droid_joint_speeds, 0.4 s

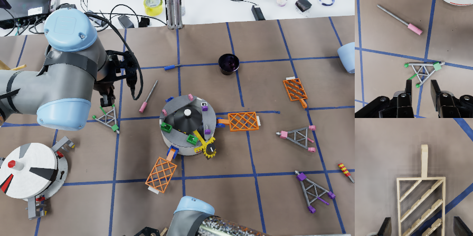R joints 155 -72 120 -138 -92 108, 90 130 28, 0 0 -100, -68 -73 0, 82. L joints -98 -94 -105 -59 97 75, 532 199 231, 21 10 -97, -97 -13 -22, 28. Camera 171 -8 803, 42 2 -91, -4 -100 -4

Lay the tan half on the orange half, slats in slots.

[0.00, 0.04, 0.01, -0.06, 0.00, 0.00, 0.11, 0.00, 0.00, 0.00, 0.00, 0.00, 0.00, 0.68]
